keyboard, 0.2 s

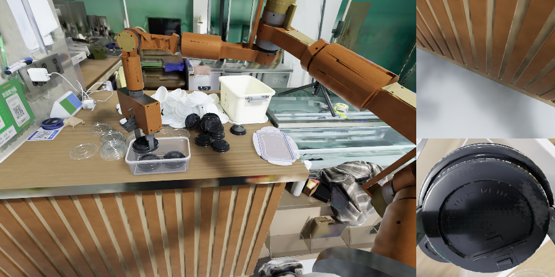R -186 359 515, 0 100 0, -71 0 70, 67. L -710 790 205, -40 67 62, 85 2 52, 84. Base. Head -32 34. Camera 460, 2 56 83, 100 -4 0

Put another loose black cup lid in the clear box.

R> d1 f31 w1 x4 L> x1
